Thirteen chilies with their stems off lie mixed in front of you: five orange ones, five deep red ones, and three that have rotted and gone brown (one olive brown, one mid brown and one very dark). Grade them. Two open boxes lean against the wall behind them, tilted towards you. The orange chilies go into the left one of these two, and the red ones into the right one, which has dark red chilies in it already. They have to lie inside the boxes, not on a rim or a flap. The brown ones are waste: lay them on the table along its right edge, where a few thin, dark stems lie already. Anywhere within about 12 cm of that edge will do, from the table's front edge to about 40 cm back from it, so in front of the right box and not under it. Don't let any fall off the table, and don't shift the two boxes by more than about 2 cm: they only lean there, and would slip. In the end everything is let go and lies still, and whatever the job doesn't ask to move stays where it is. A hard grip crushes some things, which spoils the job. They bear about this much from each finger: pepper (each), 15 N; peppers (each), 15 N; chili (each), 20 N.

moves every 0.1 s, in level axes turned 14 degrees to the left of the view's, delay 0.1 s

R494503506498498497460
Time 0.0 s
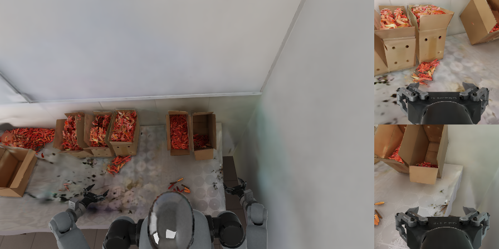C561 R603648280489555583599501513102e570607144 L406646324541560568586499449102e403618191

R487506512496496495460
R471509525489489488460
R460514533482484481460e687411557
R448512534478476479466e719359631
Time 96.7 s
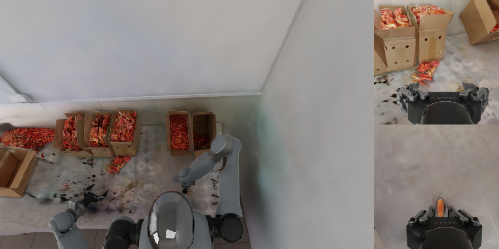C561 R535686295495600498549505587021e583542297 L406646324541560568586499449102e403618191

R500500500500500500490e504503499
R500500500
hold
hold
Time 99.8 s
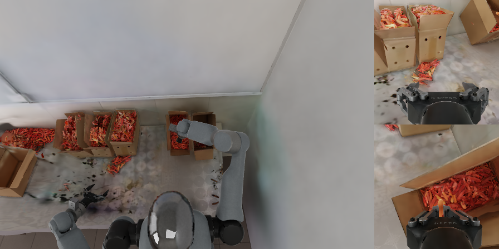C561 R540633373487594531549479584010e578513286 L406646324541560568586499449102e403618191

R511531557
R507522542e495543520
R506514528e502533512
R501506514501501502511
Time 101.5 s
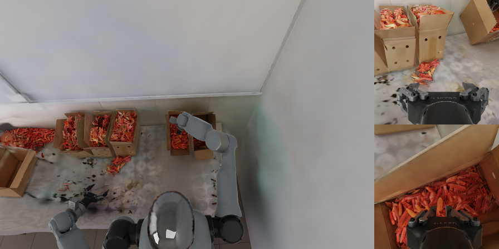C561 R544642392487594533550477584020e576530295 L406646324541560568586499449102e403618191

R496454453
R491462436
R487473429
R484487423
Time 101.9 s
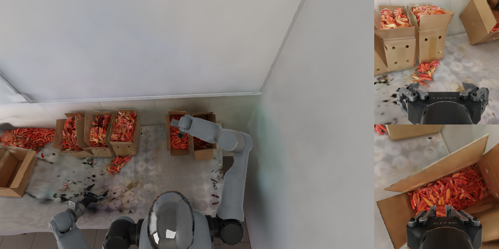C561 R543626369488593534551476583020e585511282 L406646324541560568586499449102e403618191

R483492422
R483498424e500468471
R483501428e492469474
R491503447
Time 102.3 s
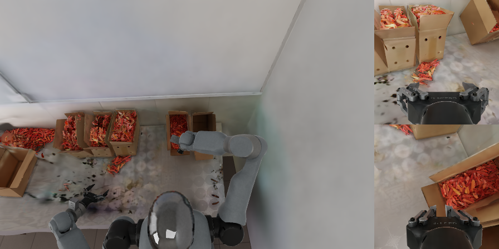C561 R536624344486593534551477583020e590502272 L406646324541560568586499449102e403618191

R494504463
R497501484
R499499494e494494496
Re494495497
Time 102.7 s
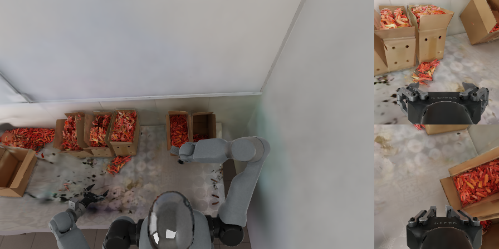C561 R534625332487593533550477584020e588497268 L406646324541560568586499449102e403618191

hold
hold
hold
hold
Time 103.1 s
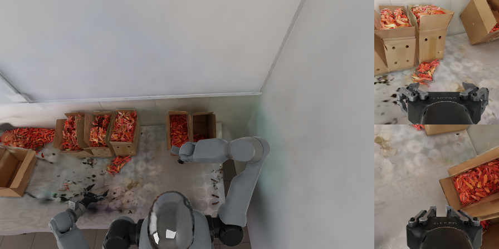C561 R534624332487593533550477584020e587496267 L406646324541560568586499449102e403618191

hold
hold
hold
hold
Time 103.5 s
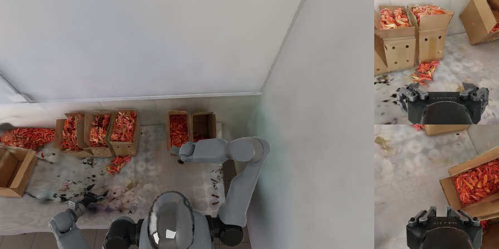C561 R534624332487593534550477584020e587496267 L406646324541560568586499449102e403618191

hold
hold
hold
hold
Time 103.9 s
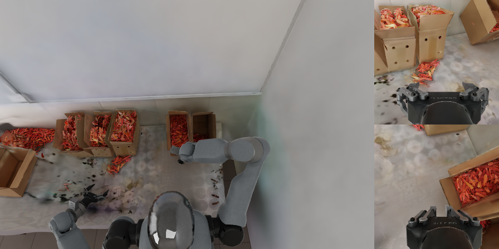C561 R534624332487593534550477584020e587496267 L406646324541560568586499449102e403618191

hold
hold
hold
hold
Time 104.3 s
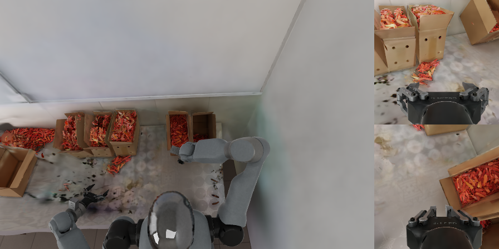C561 R534624332487593534550477584020e587496267 L406646324541560568586499449102e403618191

done
